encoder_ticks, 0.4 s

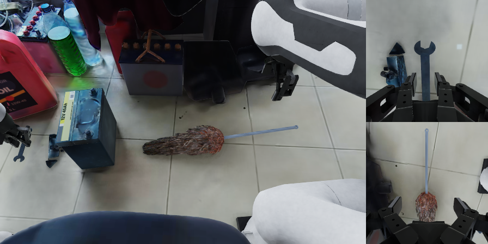R joints 1 -40 -1 -153 -1 112 44, 331 -401 321, -1 0 -100, -100 -3 1, 85. L joints -19 -9 16 -168 8 159 125, 333 373 96, 0 1 -100, 1 100 1, 29. Camera -74 -137 812, 53 -4 -85, -7 -100 0
2058,1590,2039,309,2039,3322,2549,85,1836,1943,2232,138,2139,3852,3471,29

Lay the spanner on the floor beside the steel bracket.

2058,1590,2039,309,2039,3322,2549,85,1808,2057,2242,143,2052,3960,3539,0
